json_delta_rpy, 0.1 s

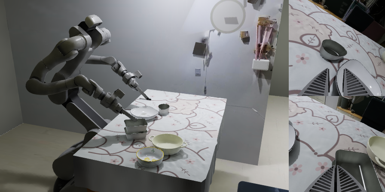R 364 -152 91, 71 29 -64, 53 -82 22, 1. L 304 231 97, 79 -26 -56, 8 -86 51, 32. Camera 979 -1667 842, -32 88 -34, 94 34 0

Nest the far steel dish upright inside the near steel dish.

{"right": {"position": {"x": 0.0, "y": 0.0, "z": -6.3}, "grip": 0.00}, "left": {"grip": 0.28}}
